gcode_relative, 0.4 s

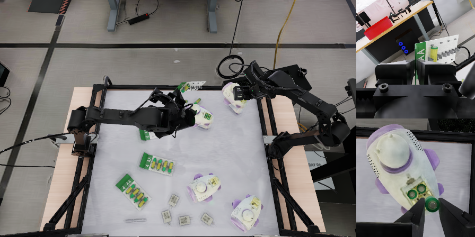R 229 -313 183, 37 3 -93, 7 -100 0, 13. L 162 18 327, 96 -20 -21, -28 -84 -47, 1. Camera -287 16 1031, 42 0 -91, 1 -100 1

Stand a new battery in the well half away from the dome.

T1 G91 G1 X0.2 Y0.2 Z-6.4 A0.0 B0.0 C0.0 S0.0
T2 G91 G1 X0.0 Y0.0 Z0.0 A0.0 B0.0 C0.0 S0.0
